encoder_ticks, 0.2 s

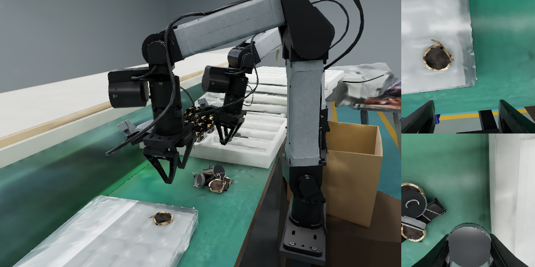R joints 41 96 68 -54 5 47, 253 -22 93, 16 4 -99, -9 -99 -5, 34. L joints 19 94 76 -76 4 20, 265 310 134, -3 -8 -100, -1 -100 8, 59. Camera 1 836 411, 34 -88 -32, -93 -36 -1
2520,3136,2821,1438,2100,2581,34,2265,3118,2916,1188,2093,2276,59

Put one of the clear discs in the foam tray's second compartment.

2451,3029,2708,1490,2116,2498,30,2215,3102,2898,1173,2130,2316,63
